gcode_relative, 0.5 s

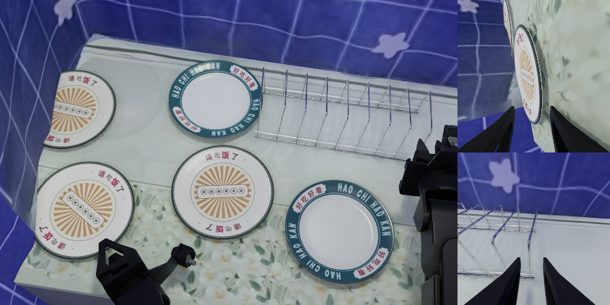R 555 -251 85, 92 -2 -38, 0 -100 6, 25. L 314 244 26, 66 67 -34, -24 -24 -94, 40. Camera 110 19 811, 47 7 -88, 15 -99 0

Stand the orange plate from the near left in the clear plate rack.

T1 G91 G1 X1.6 Y0.5 Z-0.3 A-0.2 B0.0 C0.1 S26.3
T2 G91 G1 X13.1 Y12.2 Z-0.2 A0.0 B0.1 C-0.1 S39.9
